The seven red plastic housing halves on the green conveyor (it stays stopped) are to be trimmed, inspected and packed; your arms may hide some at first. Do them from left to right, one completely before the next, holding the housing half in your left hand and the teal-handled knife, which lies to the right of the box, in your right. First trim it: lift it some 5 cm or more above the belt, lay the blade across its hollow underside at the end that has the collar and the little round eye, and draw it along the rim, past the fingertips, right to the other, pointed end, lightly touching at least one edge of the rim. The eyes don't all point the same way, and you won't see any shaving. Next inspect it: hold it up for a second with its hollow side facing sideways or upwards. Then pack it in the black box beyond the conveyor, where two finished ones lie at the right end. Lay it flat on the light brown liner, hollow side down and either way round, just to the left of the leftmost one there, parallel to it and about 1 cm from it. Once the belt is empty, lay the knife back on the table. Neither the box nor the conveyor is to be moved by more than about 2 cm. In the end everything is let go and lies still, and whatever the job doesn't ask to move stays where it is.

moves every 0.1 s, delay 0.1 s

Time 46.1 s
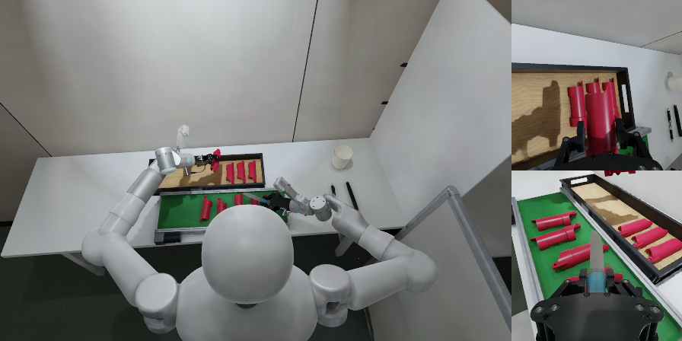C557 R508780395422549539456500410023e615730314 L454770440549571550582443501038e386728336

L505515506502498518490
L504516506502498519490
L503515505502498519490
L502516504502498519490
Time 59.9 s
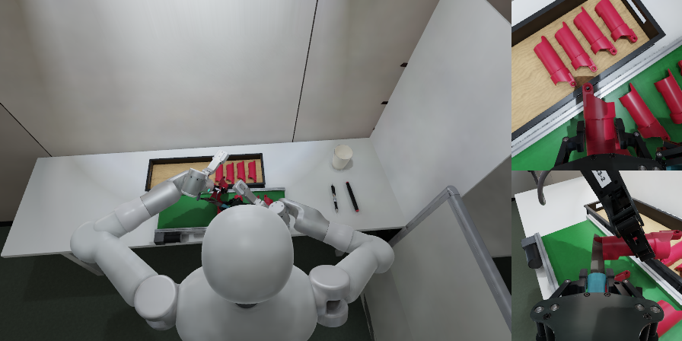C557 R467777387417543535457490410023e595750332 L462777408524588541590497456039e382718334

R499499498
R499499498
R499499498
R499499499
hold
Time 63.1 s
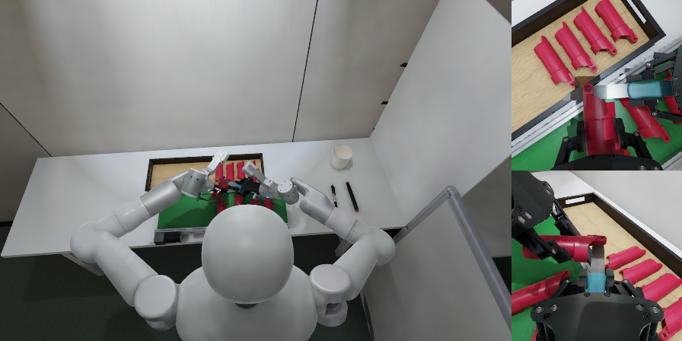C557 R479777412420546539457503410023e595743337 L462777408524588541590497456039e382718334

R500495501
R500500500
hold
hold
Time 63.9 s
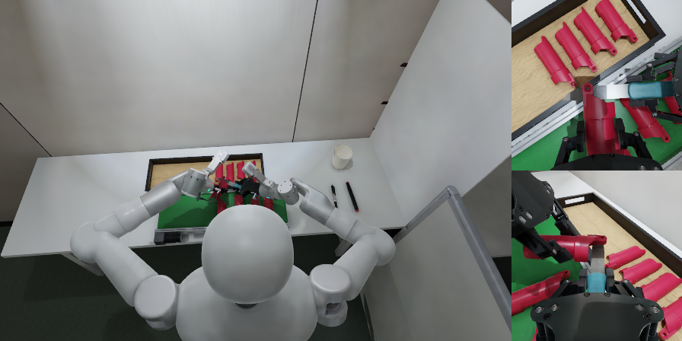C557 R479777411421546540456503410023e595743337 L462777408524588541590497456039e382718334

R490500483
R488500478499499502490
R487500476498499503490
R487499476497499504490
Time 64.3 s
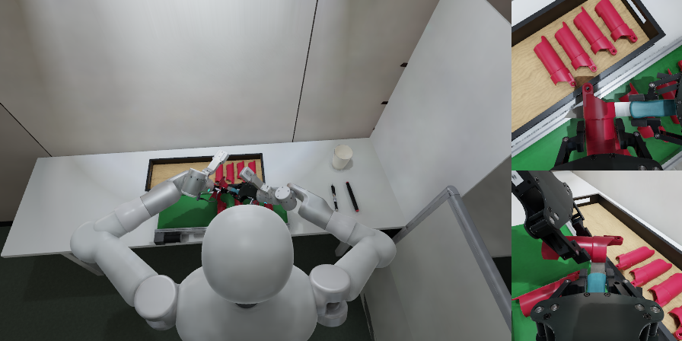C557 R475777403420545540457502410023e595745335 L462777408524588541590497456039e382718334

R488499477496500504490
R488499478495500505490
R489498479495499505490
R493498487497500503490
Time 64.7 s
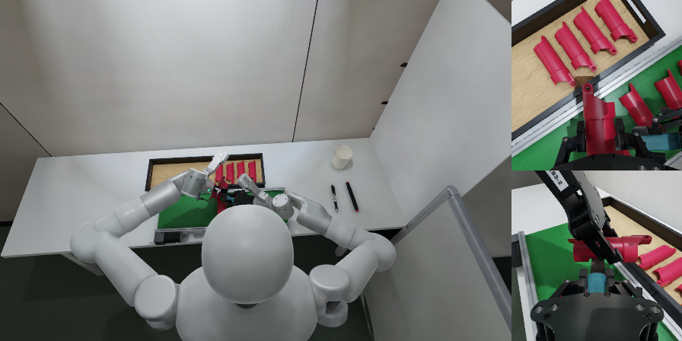C557 R470777395417542537457493410023e596747333 L462777408524588541590497456039e382718334

R494498490498500502490
R493497488498499502490
R493497488
R494497490499499502490
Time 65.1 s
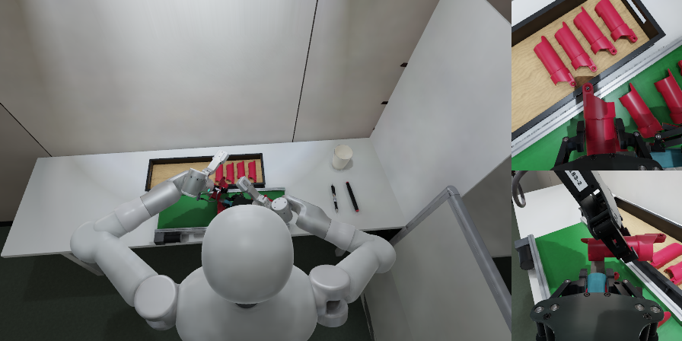C557 R469776391417542536457491410023e596749332 L462777408524588541590497456039e382718334

R493497490
R495497492
R496497493
R495497493499500501490e498506497
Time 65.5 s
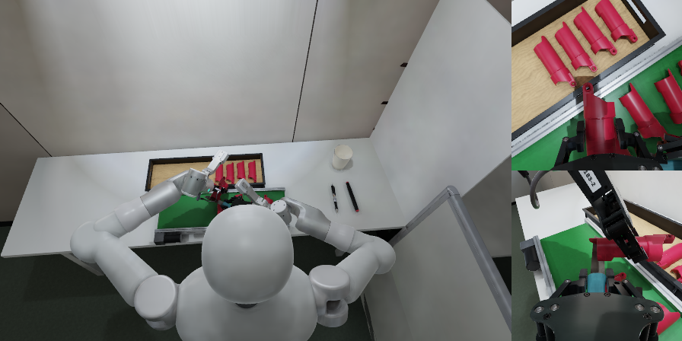C557 R468776388416541535457490410023e596750331 L462777408524588541590497456039e382718334

R495498492e498507497
R496498494
R498499497
hold
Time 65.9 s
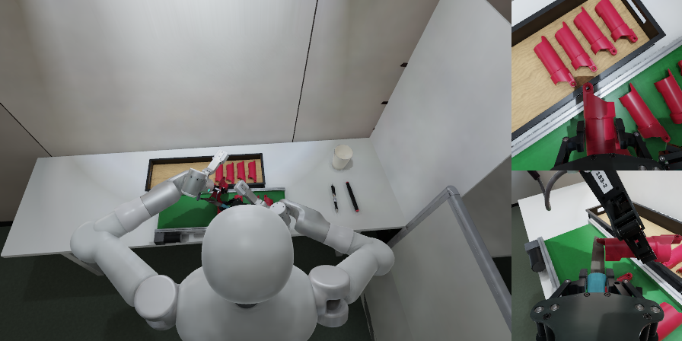C557 R467775387416541535457488410023e596751330 L462777408524588541590497456039e382718334

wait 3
R503503493 L499496501499499496490
R507506487 L499491501498499493490
R515508487 L497489503496497488490
R522508490 L498490502494497483490
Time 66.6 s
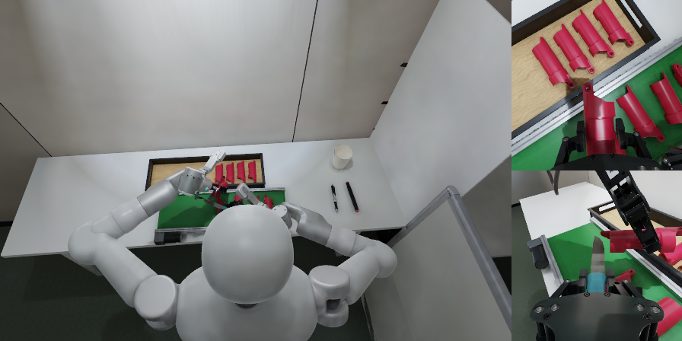C557 R470776383416540535457489410023e599750327 L462774408532586539589486457039e380719331

R525506494 L494491504494496482490
R525505497501500499490 L493492505494496483490
R524503500 L493492506493497482490
R523503502501500499490 L492493507493497482490
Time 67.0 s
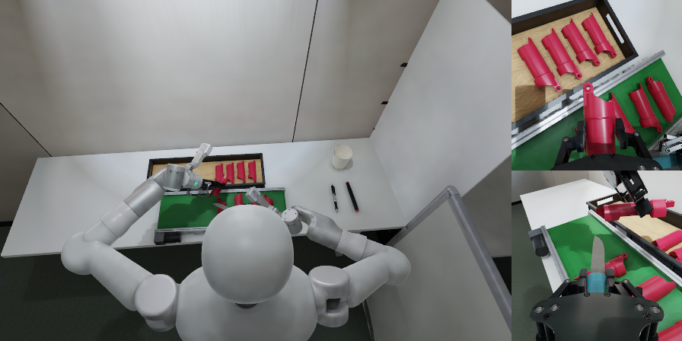C557 R480779382416540535457490410023e605745321 L461770410554577533583458463039e376721326

R522502504 L490494508494496482490
R521502505501500499490 L491495507494496482490
R521503506 L490495507493496483490
R520503507501501499490 L490495507493496483490e497502495
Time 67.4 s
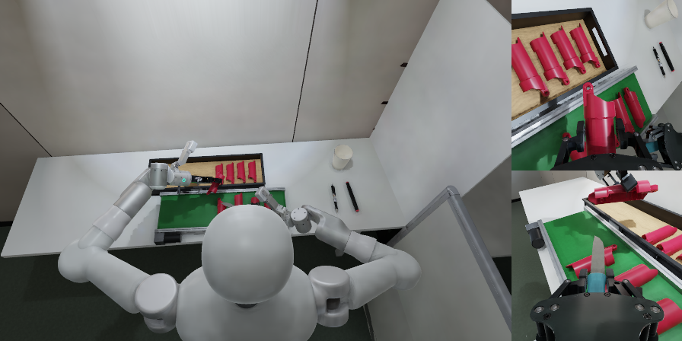C557 R488779383416541536458491410023e610741317 L458768412572563531570434472039e374724322

R520503508 L491495507493496482490
R518502507501500499490 L490496508493496482490
R517502507 L491495507493497482490
R516501508501501499490 L492495506493497482490
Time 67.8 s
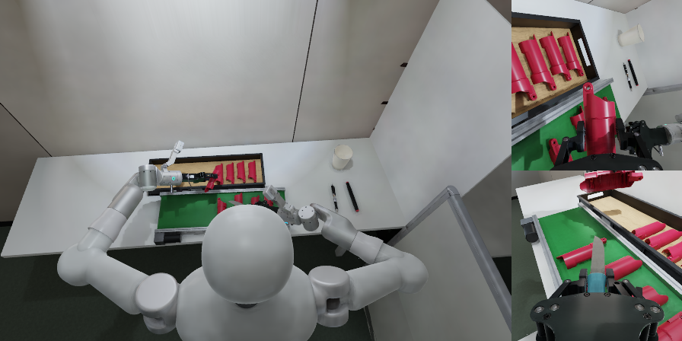C557 R495780386416541536458493410023e612738315 L455765415585544530550415481039e373726321

R516501509 L495494506493497482490
R515501508501500499490 L495494505493497482490
R514501508 L496492505494497482490
R513500508502501499490 L496492504493497482490
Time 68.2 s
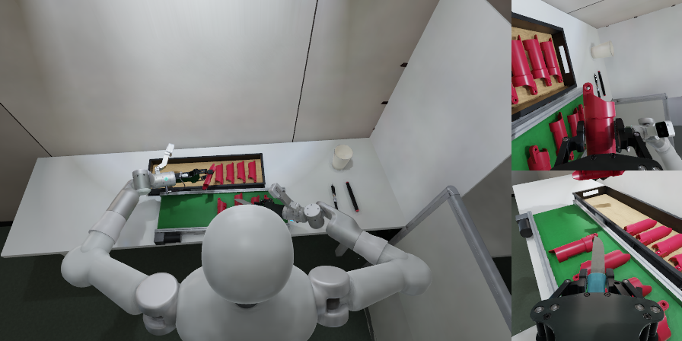C557 R500781389417542537457494410023e614736313 L452761417593522531526404491039e374730321

R512499507 L497491503493497482490
R511500506 L498491502494497483490
R510500507 L500492501495498486490
R509499507501500499490 L501494500496499489490
